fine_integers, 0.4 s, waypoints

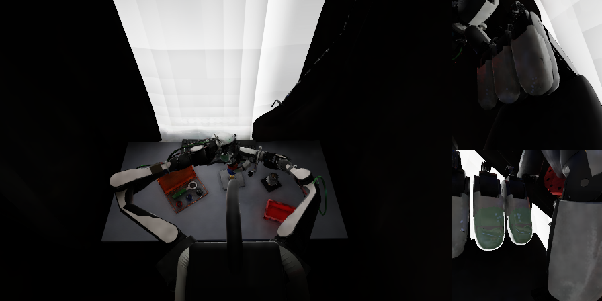R 417 -7 126, -66 72 19, -74 -67 -1, 21, tips 38 93 75, 40 49 82, 18 74 8, 34 71 -5, 48 69 -18. L 417 -1 239, -22 -66 -72, 95 -32 0, 41, tips 29 -103 90, 32 -39 97, 16 -73 20, 28 -76 2, 48 -71 -4. Camera -169 15 1170, 55 1 -83, 2 -100 0
41700,-708,12646,-15426,6666,18517,2135,3777,9328,7490,4014,4923,8242,1794,7385,823,3422,7140,-536,4784,6944,-1781,41705,-50,23897,20786,14993,-8471,4120,2853,-10258,8994,3224,-3867,9708,1586,-7279,2031,2797,-7602,223,4765,-7140,-386

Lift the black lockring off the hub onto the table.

41696,-538,12806,-15341,6458,18580,704,3825,9358,7466,4015,4914,8245,1795,7385,823,3422,7140,-536,4784,6944,-1781,41298,-596,20394,21286,14889,-8318,4689,2862,-10204,8986,3229,-3951,9685,1585,-7278,2029,2797,-7602,222,4765,-7140,-386
